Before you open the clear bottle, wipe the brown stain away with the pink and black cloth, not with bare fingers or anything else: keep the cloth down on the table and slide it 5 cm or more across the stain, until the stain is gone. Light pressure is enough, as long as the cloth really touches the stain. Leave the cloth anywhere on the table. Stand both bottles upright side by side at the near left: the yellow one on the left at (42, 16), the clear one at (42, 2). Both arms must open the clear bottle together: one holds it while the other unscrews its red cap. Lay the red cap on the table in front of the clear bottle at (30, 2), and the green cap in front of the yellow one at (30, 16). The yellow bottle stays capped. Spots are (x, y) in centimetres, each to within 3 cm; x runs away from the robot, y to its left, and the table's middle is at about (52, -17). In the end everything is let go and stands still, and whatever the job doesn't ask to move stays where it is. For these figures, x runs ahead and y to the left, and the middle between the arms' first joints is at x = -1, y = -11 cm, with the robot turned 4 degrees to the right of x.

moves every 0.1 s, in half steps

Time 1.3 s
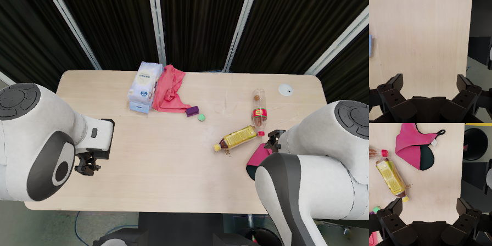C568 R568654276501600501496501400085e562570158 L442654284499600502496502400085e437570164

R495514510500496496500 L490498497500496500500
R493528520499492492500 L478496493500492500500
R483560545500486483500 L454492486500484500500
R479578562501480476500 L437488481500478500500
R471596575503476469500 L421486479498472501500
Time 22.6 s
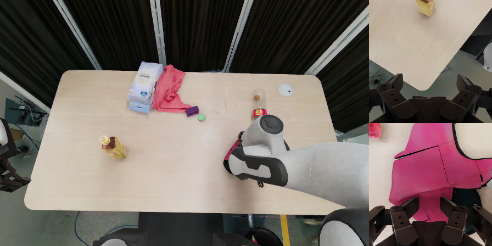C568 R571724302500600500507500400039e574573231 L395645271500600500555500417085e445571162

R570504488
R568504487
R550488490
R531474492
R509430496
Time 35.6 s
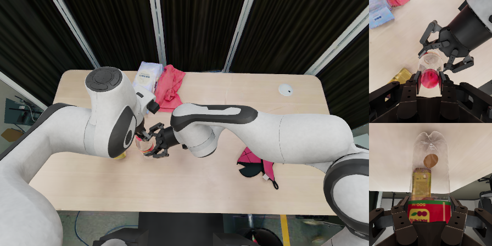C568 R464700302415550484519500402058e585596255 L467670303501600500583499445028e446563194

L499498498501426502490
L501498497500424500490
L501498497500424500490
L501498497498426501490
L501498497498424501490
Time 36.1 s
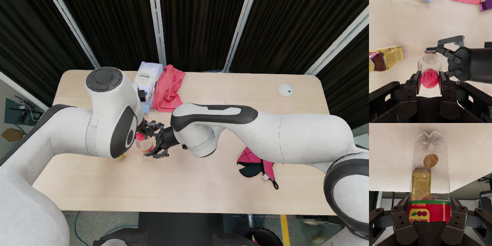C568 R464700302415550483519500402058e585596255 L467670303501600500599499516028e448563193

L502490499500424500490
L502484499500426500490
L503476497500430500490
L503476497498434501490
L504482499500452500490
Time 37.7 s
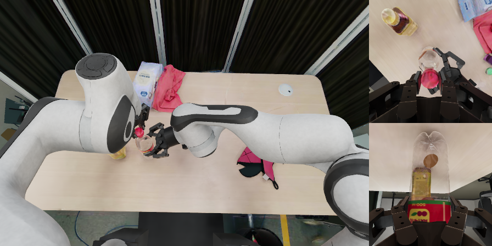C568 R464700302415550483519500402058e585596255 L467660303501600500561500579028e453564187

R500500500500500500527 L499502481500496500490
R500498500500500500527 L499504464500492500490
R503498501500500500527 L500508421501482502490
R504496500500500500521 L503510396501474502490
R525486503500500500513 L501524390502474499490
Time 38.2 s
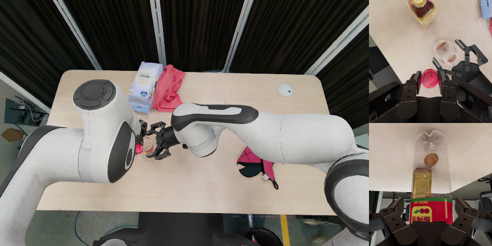C568 R465700302415550484519500402083e586595254 L467662287500600500548500588028e456568173

R543474505500500500505 L501538401502478499490
R573462517500504496500 L499578436500486500490
R585462525501508491500 L501604463500492500490
R585478536500518478492 L502628489
R575496544500526468492 L502634493
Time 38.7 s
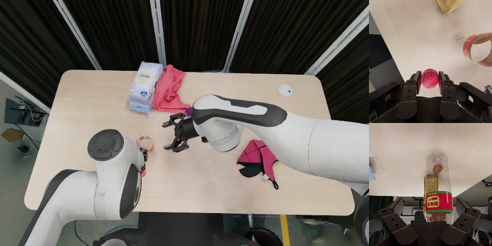C568 R486693310420560493508500400080e586583242 L467687273500600499539501592028e456571169

R563512553501532459490 L503632497
R559520559498536456500 L503630497
R562526562495536455491 L500614500
R565526563492536456495 L501602502
R566526565488536457492 L497576503
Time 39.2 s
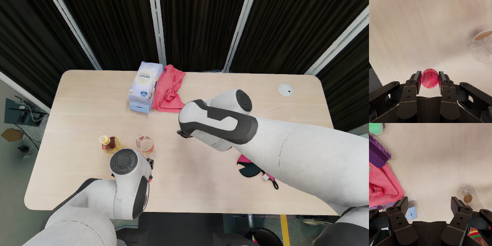C568 R503698326451586513473499404067e568575235 L468717272501600499539500592028e452564204

R566526567485536456500 L499560503
R567526564481536456492 L499538503
R567524564479538457495 L501528502e441514570
R566530565479536461495 L501518502e460510545
R560538561478532466500 L499510503e480506525
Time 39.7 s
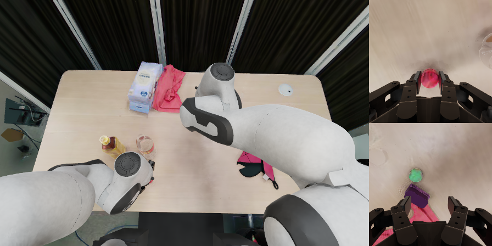C568 R521704342489599507442499418058e558580243 L467725273501600499539500592028e441566224

R542548544482522475500
R529554532487514482500
R511548513495508491500
R504538505
R500516500
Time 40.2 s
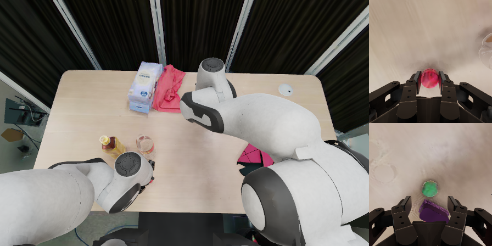C568 R526715347499600499434499424058e554589252 L468725273501600500539500592028e441566225

R502506499
hold
hold
hold
hold
hold
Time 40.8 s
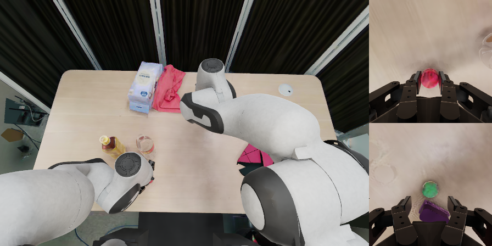C568 R526715347500600499434499424058e554589253 L468725273501600500539500592028e441566225

R501518497 L500500500500500500525
R502534495 L500500500500500500525
R502552495 L500498500500500500525
R501558497 L500496500500500500518
R500538500 L499476498500500500510
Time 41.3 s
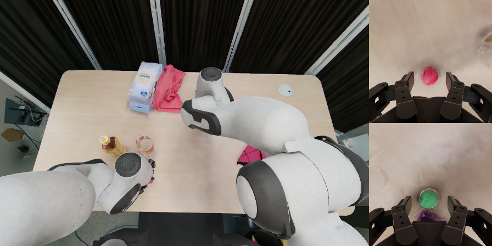C568 R526726346500600499434499424058e554593256 L468725273501600500539500592052e443566221

R499518503 L499456498
R499500503500500500460 L491418493e607486315
R500500500500500500460 L489386489e598500265
R502502499500500500460 L476362481e577524231
R500500500500500500460 L465354477501502491500e550550239
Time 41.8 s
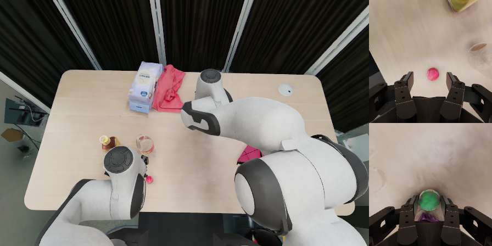C568 R526727346500600500434500424035e553594257 L462705272497600501538501592053e459566187

R500500500500500500463 L435376469499502492500e527566292
R500502500500500500469 L411402468498502494500e525568360
R500484500500500500468 L400422474
R500466500500500500468 L400426480
R501430497 L396430486
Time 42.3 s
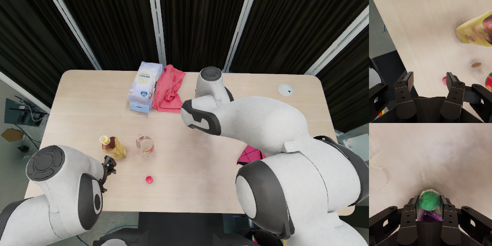C568 R526723347500600500434500424032e554592255 L438680266500600501539499592053e466580156

R500408494 L391434490
R498424494 L388440494
R500452496 L388440494
R501488497 L388442494
R499498498 L386442494e498466563
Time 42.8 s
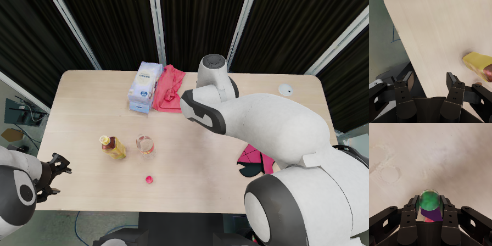C568 R527709347500600500434500425032e554585249 L408664264500600501539499592053e471578163

R497498497 L398446496e491466561
R497498497 L409452496
L439468498
L459478499
L485492499
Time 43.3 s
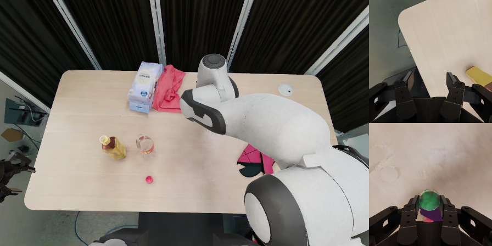C568 R526709346500600500434500425032e555585249 L390655264500600501539499592053e468572173

L496496500
hold
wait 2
R498500484
R494500468500496500490
R488500434500492500490
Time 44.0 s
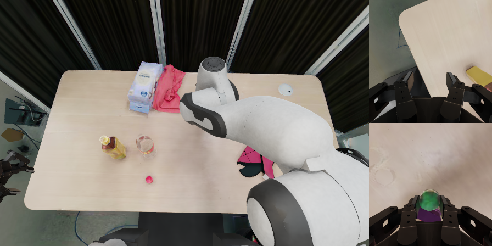C568 R525709341500600499436499423032e555582245 L390655264501600500539500592053e467572174

R483502412500492500490
R480504386502490499490
R477502374503490501490
R477502367503488501490
R478500369503488501490
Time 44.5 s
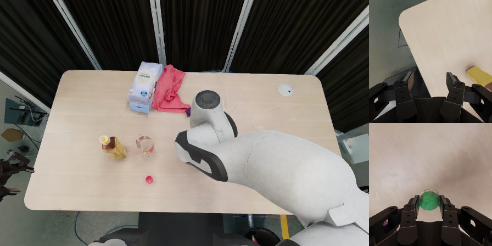C568 R520709310500600499445499417032e554571229 L390655264501600500539500592053e467572174

R474502375502488499490
R469502375500490500490
R450500393501490502490
R433500408503490501490
R405500431502492499490
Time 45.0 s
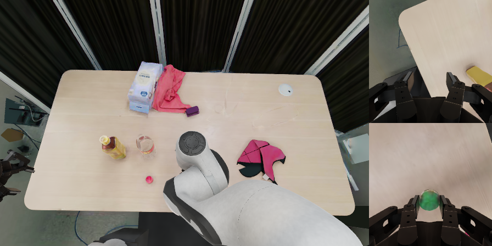C568 R506710281500600499454500411032e552566213 L390655264501600500539500592053e467572174

R388500442500494500490
R377500457500494500490
R376502462500494500490
R374506473
R375508482500496500490
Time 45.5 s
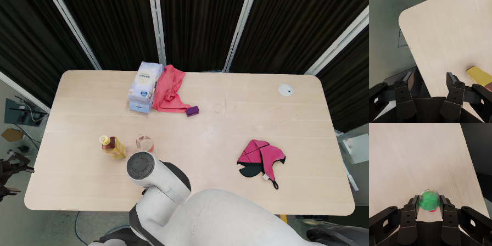C568 R474710269499600500459500409032e543569218 L390655264501600500539500592053e467572174

R373516497
R371520509
R372524517
R375526520
R399534517
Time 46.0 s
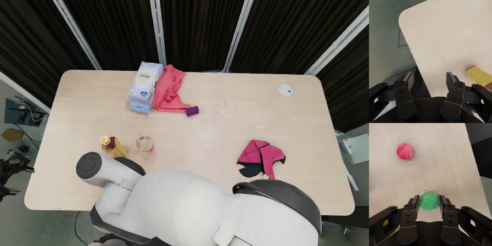C568 R441716270499600499460499408032e527581231 L390655264501600500539500592053e467572174

R420540516
R457544512
R476542509
R493532505
R495522504
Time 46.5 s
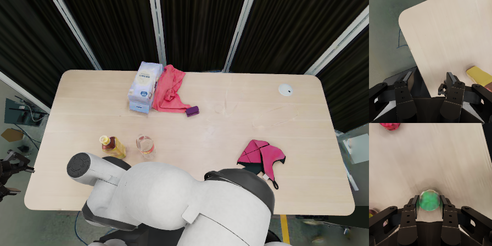C568 R433725271500600499460499408032e519591236 L390655264501600500539500592053e467572174

R499512503
R497506503
R497504503
R497504503
R499504503
R497504503
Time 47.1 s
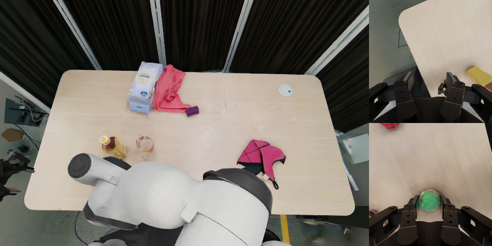C568 R433726271500600499460499408032e518592236 L390655264501600500539500592053e467572174

hold
hold
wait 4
R500500500500500500521
R500500500500500500521
R500498500500500500521
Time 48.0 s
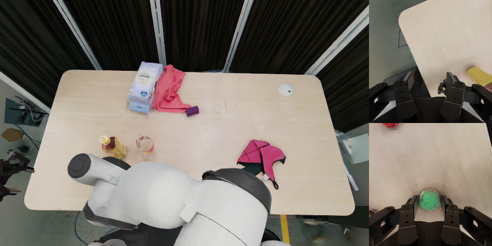C568 R432727272500600500460500408042e518591236 L390655264501600500539500592053e467572174

R500496500500500500515
R500470500500500500507
R502448499
R503406497
R505386496
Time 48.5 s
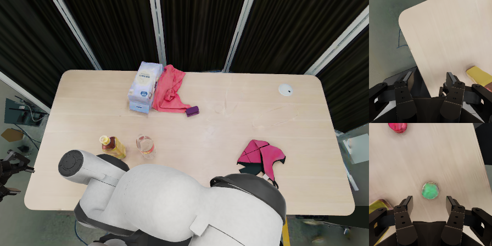C568 R432713272499600501460500409053e522586232 L390655264501600500539500592053e467572174

R505382496
R506392493
R504428494
R503452497
R502484499
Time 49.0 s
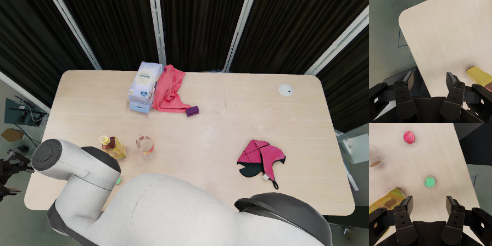C568 R432692272500600500460500409053e529577225 L390655264501600500539500592053e467572174

R501496497
hold
hold
hold
hold
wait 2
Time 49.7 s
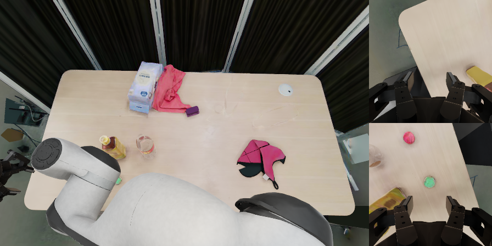C568 R432691272500600500460500408053e529577225 L390655264501600500539500592053e467572174

hold
hold
hold
hold
hold
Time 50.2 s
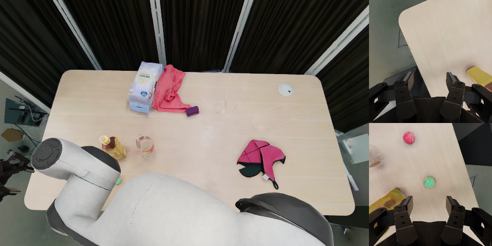C568 R432691272500600500460500408053e529577225 L390655264501600500539500592053e467572174

hold
hold
hold
hold
hold
